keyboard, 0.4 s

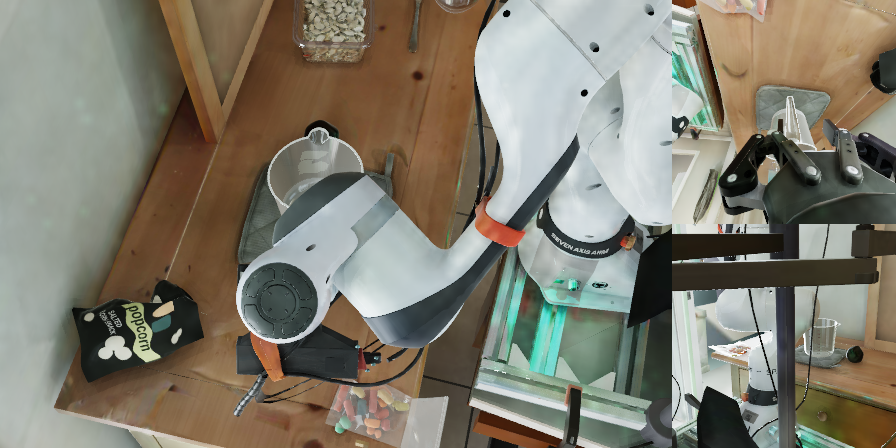R -44 968 470, 2 87 50, -100 0 4, 60. Camera 1122, 0 87 49, 100 0 0

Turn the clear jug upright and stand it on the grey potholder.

-
